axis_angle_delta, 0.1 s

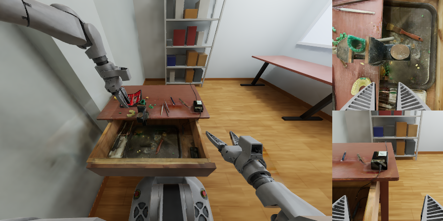R 346 -261 79, 93 -1 -36, -1 -100 0, 119. L 511 268 157, 1 -17 -99, -100 -5 0, 35. Base. Camera 54 24 513, 74 0 -67, 0 -100 -1

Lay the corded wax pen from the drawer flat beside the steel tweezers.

left position: -1.4 -1.3 1.3; rotation: -0.13 -0.18 0.98 2.5; gripper: 3.6
base: 0.0 0.0 0.0
